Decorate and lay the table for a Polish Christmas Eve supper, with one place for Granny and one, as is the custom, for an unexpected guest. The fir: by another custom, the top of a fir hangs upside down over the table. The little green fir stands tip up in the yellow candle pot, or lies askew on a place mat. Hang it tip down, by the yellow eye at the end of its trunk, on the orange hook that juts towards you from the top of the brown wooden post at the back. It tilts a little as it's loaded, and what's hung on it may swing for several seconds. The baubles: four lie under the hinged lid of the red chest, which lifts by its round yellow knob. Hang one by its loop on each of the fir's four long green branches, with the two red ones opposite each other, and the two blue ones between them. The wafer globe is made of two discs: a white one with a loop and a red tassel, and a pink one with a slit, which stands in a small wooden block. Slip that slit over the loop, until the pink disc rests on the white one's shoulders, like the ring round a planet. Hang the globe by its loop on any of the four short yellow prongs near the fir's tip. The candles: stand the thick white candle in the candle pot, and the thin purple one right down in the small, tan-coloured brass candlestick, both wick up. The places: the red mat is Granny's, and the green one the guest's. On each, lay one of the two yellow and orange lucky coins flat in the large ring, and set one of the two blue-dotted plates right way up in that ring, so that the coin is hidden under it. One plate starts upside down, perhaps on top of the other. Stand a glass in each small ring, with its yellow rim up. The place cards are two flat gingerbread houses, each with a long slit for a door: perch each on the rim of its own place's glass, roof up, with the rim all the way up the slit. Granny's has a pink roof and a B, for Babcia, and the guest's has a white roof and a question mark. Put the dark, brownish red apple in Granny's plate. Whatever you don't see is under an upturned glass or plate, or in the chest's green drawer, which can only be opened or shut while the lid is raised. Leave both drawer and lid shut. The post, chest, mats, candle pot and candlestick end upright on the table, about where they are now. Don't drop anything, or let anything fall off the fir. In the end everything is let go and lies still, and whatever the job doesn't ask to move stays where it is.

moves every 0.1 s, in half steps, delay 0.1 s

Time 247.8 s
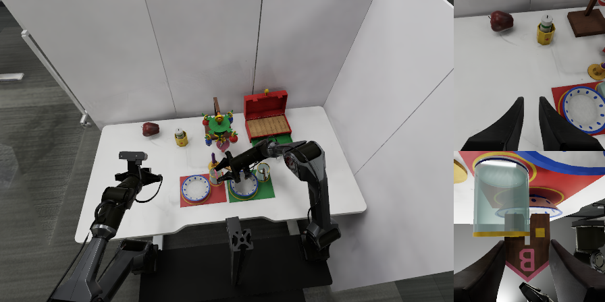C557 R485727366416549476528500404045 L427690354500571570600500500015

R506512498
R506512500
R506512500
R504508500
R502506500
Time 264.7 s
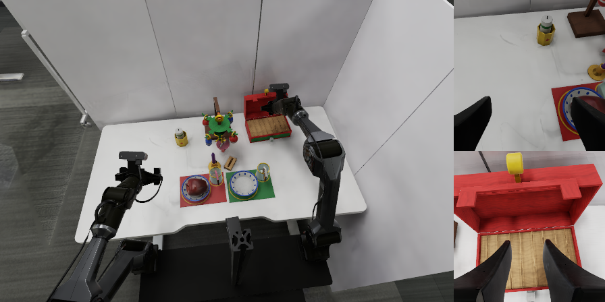C557 R547702445489570570599503513034 L427690354500571570600500500083

R479446559518492497500
R484466535510494500500
R487494511
R488512497494498500500
R490520490490498498500
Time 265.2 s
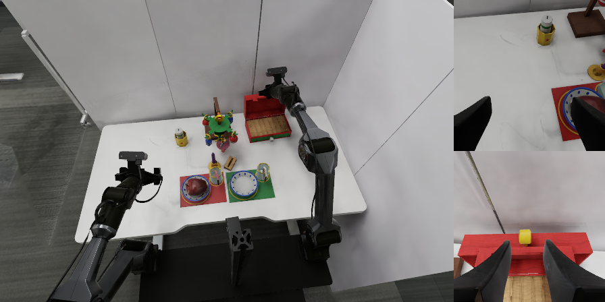C557 R544691456486560579598501517035 L427690354500571570600500500083

R493522488490498498500
R493522488490500500500
R493520488490500500500
R494518490492500500500
R496514494494500498500
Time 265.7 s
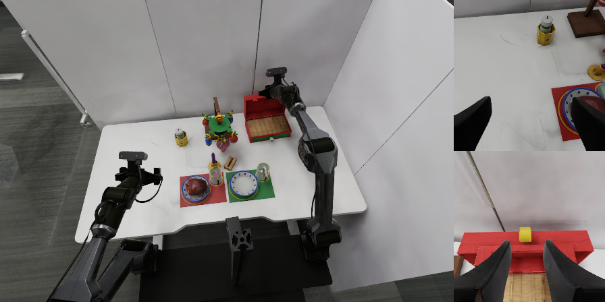C557 R545692455486562577599501517035 L427690354500571570600500500083

R496508496
R496506498
hold
hold
hold
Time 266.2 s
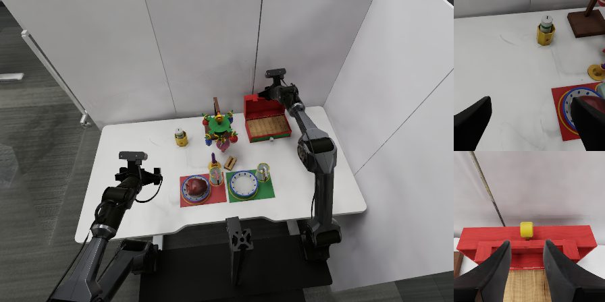C557 R544694454487564576599500517035 L427690354500571570600500500083

hold
R497502512
R495504524
R493512530502498502500
R493516532
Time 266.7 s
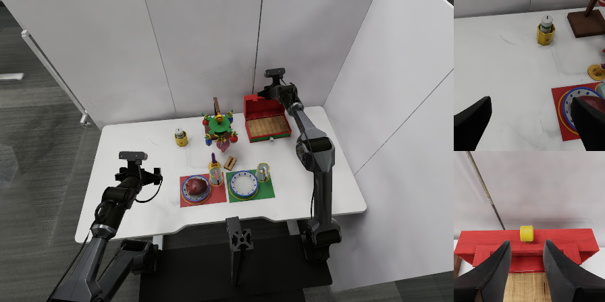C557 R544695457487563576599500517035 L427690354500571570600500500083

R493518530
R495516528
R497516522
R497514518
R499510514
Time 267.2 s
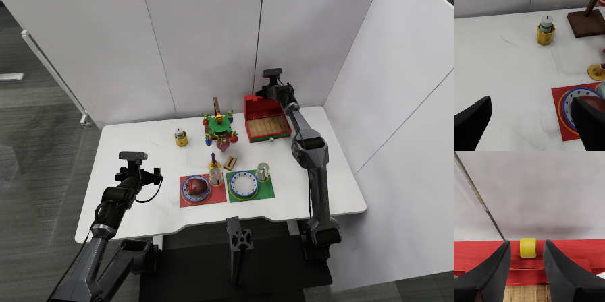C557 R542700462486563576598500517035 L427690354500571570600500500083

R500506510
R500500506
R502496504
R502494502
R502494502
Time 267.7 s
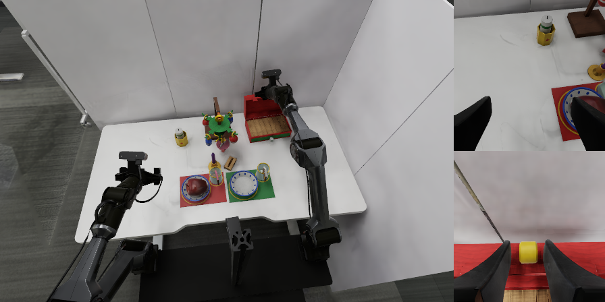C557 R542702464486563576598500518035 L427690354500571570600500500083

R502494502
R502494502
R502496502
hold
hold
hold
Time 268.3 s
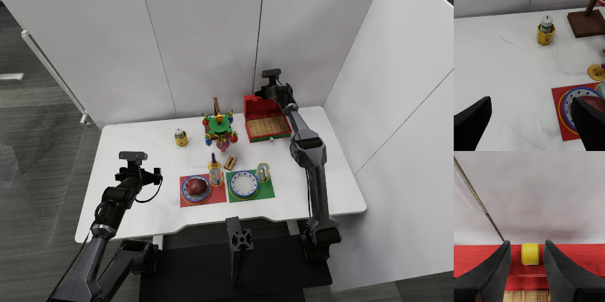C557 R541701464485563576598501518035 L427690354500571570600500500083

hold
R500500500500502500472
R500500500500502500472
R500500500500502500486
R502500500500500500492
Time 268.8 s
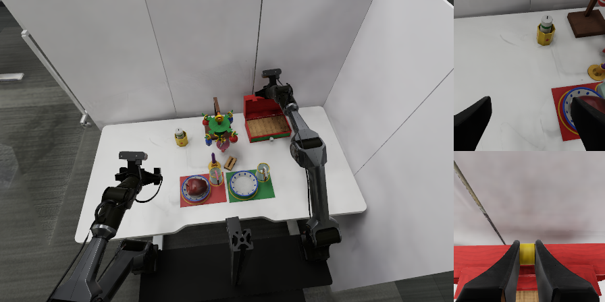C557 R542701464486563576598501518016 L427690354500571570600500500083

R502500500500500500492
R502500500500500500492
R503498474496502498490
R508496450492502498490
R515502423486502497490
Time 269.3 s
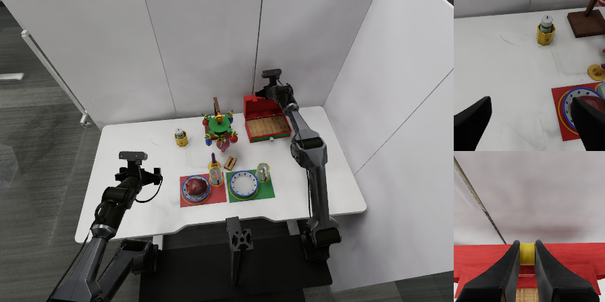C557 R543700461486564575598500517016 L427690354500571570600500500083

R516506407484500497490
R517518399482500497490
R517528399482500497490
R516540403484500497490
R516548407484500497490
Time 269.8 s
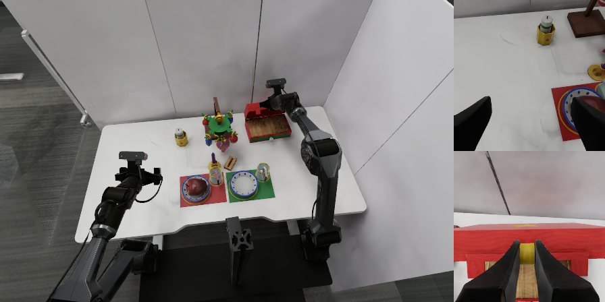C557 R547705438488575566598500517016 L427690354500571570600500500083

R514560415484500497490
R513568423486500497490
R511576434486500497490
R509582444486500497490
R506582460488500497490
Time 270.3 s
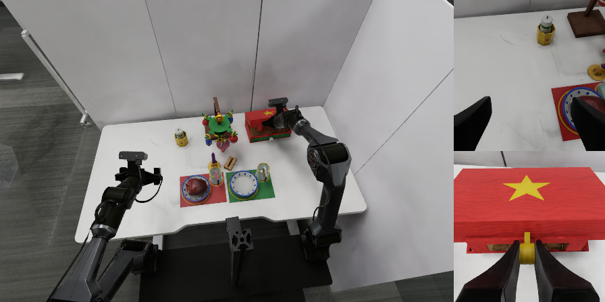C557 R549719425490582557599500517016 L427690354500571570600500500083

R505586468488500497490
R503576478488500497490
R501562486490500498490
R500536494
R500516498
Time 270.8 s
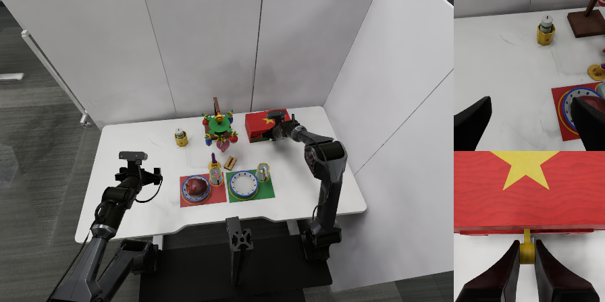C557 R550732420491586550599500517016 L427690354500571570600500500083

R500506500
R500504500
R500504500
R500504500
R500504500
hold
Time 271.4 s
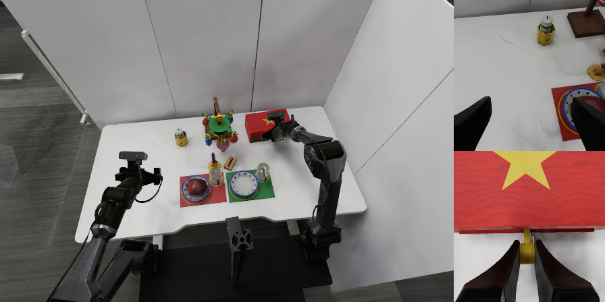C557 R550732420491586550599500517016 L427690354500571570600500500083

hold
hold
R500502500502500500521
R500502500502500500521
R500502498500498500515
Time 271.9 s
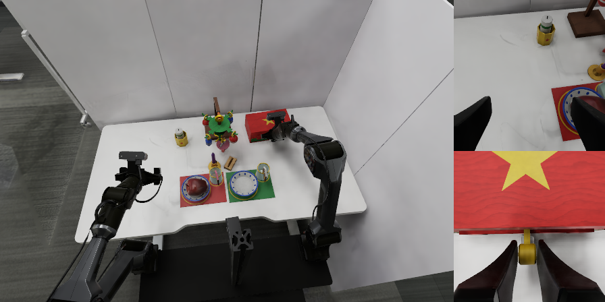C557 R550732421491585551599500517034 L427690354500571570600500500083

R500502496
R500502496
R500502496
R500502496
R501482488
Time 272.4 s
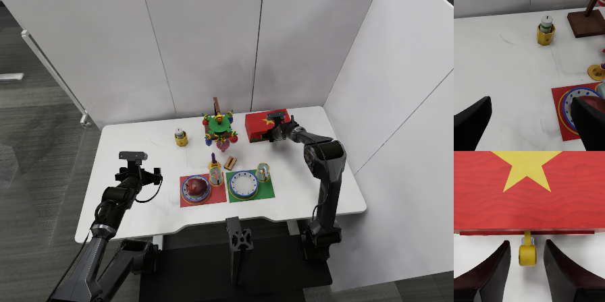C557 R550732421491585551598500518035 L427690354500571570600500500083

R503460480
R506426464500500500500
R506398454504500500500
R507380428510498502500
R508374406514496503500
